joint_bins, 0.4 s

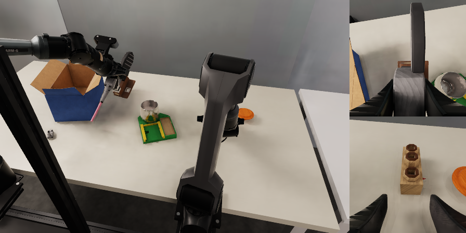R joints -11 111 -32 -24 -42 9, 407 -324 44, 85 9 -53, 10 -99 0, 57. L joints -35 97 -75 32 40 -49, 382 55 196, 67 -12 -73, -19 -98 -1, 34. Camera -316 -294 630, 75 15 -64, 20 -98 1

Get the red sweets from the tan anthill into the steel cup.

129 133 122 129 129 128 145 128 128 128 128 128 128 0
